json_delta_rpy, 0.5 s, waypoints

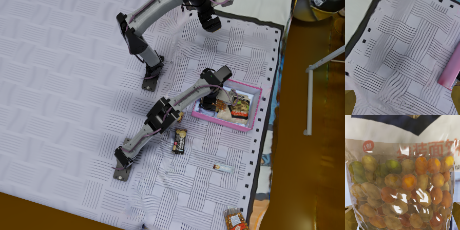R 338 167 39, 31 -3 -95, -3 -100 2, 93. L 218 407 321, 44 26 -86, 51 -86 0, 94. Camera 215 -168 1097, -5 19 -98, 96 27 0

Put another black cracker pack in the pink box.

{"right": {"position": {"x": -62.7, "y": -30.0, "z": 114.2}, "rotation": {"roll": 4.5, "pitch": -3.8, "yaw": -8.8}, "grip": 1.00}, "left": {"position": {"x": -0.1, "y": -0.1, "z": -0.1}}}
